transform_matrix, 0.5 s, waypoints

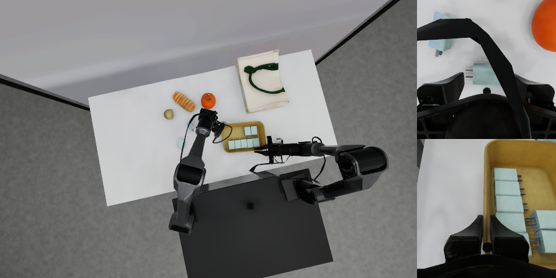R 230 -127 63, 12 78 -61, 99 -11 5, 8. L 427 111 45, 3 4 -100, 60 -80 -1, 71. Camera 291 124 895, 6 -1 -100, -20 -98 -1
right matrix: 0.028 0.992 0.120 0.230 0.615 -0.112 0.780 -0.127 0.788 0.052 -0.614 0.063; gripper: 0.008
left matrix: 0.798 0.602 0.031 0.427 0.601 -0.798 0.040 0.111 0.048 -0.013 -0.999 0.045; gripper: 0.071

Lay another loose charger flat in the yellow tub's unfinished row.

right matrix: 0.034 0.992 0.119 0.230 0.615 -0.114 0.780 -0.127 0.788 0.047 -0.614 0.063; gripper: 0.002
left matrix: 0.796 0.604 0.041 0.426 0.603 -0.797 0.034 0.109 0.053 -0.002 -0.999 0.032; gripper: 0.072
